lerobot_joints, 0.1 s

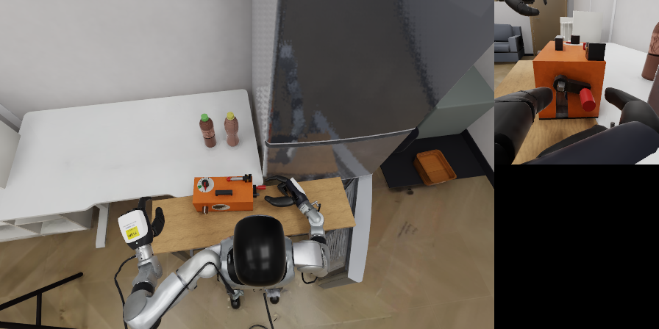R joints 5 -21 1 27 8 -31 33, 308 -67 89, 9 100 2, 99 -9 4, 65, tips -19 85 194, -20 163 201, -18 101 111, -37 101 107, -57 105 101. L joints 87 63 25 -21 4 -15 63, 210 353 221, 84 -22 -50, 54 48 69, 37, tips 10 95 192, 12 148 197, 12 102 112, 31 108 109, 50 113 101. Camera -112 24 1120, 46 -1 -89, -3 -100 -1
{"right_j1.pos": 5.3, "right_j2.pos": -20.7, "right_j3.pos": 0.8, "right_j4.pos": 26.9, "right_j5.pos": 7.6, "right_j6.pos": -30.7, "right_j7.pos": 32.6, "right_grip.pos": 63, "right_thumb_x.pos": -18.6, "right_thumb_y.pos": 85.0, "right_thumb_z.pos": 193.7, "right_index_x.pos": -20.4, "right_index_y.pos": 162.8, "right_index_z.pos": 200.7, "right_middle_x.pos": -18.4, "right_middle_y.pos": 100.5, "right_middle_z.pos": 111.2, "right_ring_x.pos": -37.5, "right_ring_y.pos": 101.3, "right_ring_z.pos": 107.1, "right_little_x.pos": -56.8, "right_little_y.pos": 105.5, "right_little_z.pos": 101.4, "left_j1.pos": 87.2, "left_j2.pos": 62.9, "left_j3.pos": 25.2, "left_j4.pos": -20.7, "left_j5.pos": 4.3, "left_j6.pos": -15.0, "left_j7.pos": 63.4, "left_grip.pos": 36, "left_thumb_x.pos": 9.8, "left_thumb_y.pos": 95.2, "left_thumb_z.pos": 192.0, "left_index_x.pos": 11.6, "left_index_y.pos": 148.3, "left_index_z.pos": 196.7, "left_middle_x.pos": 12.3, "left_middle_y.pos": 102.0, "left_middle_z.pos": 112.2, "left_ring_x.pos": 31.4, "left_ring_y.pos": 108.0, "left_ring_z.pos": 109.3, "left_little_x.pos": 49.6, "left_little_y.pos": 113.1, "left_little_z.pos": 101.0}

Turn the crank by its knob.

{"right_j1.pos": 7.4, "right_j2.pos": -22.6, "right_j3.pos": 0.3, "right_j4.pos": 21.3, "right_j5.pos": 7.4, "right_j6.pos": -27.5, "right_j7.pos": 31.7, "right_grip.pos": 70, "right_thumb_x.pos": -18.6, "right_thumb_y.pos": 85.8, "right_thumb_z.pos": 193.5, "right_index_x.pos": -20.4, "right_index_y.pos": 162.5, "right_index_z.pos": 200.7, "right_middle_x.pos": -18.4, "right_middle_y.pos": 100.6, "right_middle_z.pos": 111.1, "right_ring_x.pos": -37.6, "right_ring_y.pos": 101.2, "right_ring_z.pos": 107.3, "right_little_x.pos": -56.8, "right_little_y.pos": 105.5, "right_little_z.pos": 101.3, "left_j1.pos": 87.2, "left_j2.pos": 62.9, "left_j3.pos": 25.2, "left_j4.pos": -20.7, "left_j5.pos": 4.3, "left_j6.pos": -15.0, "left_j7.pos": 63.4, "left_grip.pos": 41, "left_thumb_x.pos": 9.8, "left_thumb_y.pos": 95.8, "left_thumb_z.pos": 191.8, "left_index_x.pos": 11.6, "left_index_y.pos": 147.6, "left_index_z.pos": 196.5, "left_middle_x.pos": 12.3, "left_middle_y.pos": 102.0, "left_middle_z.pos": 112.1, "left_ring_x.pos": 31.4, "left_ring_y.pos": 108.0, "left_ring_z.pos": 109.2, "left_little_x.pos": 49.5, "left_little_y.pos": 113.1, "left_little_z.pos": 101.0}
